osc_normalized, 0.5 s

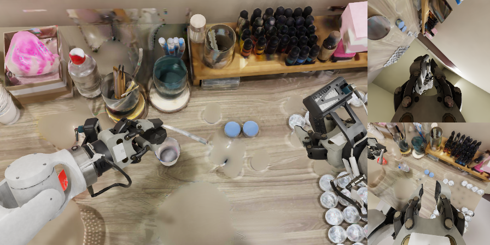R 426 -227 264, 58 46 -67, 54 -83 -10, 30. L 453 37 200, 51 -81 -28, 67 17 73, 3. Camera 188 -6 1032, 31 -1 -95, -3 -100 0

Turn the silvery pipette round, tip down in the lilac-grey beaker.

[-0.036, 0.388, 0.171, 0.317, -0.122, -0.070, 0.50, -0.034, 0.009, 0.007, -0.264, 0.234, 0.146, 1.00]
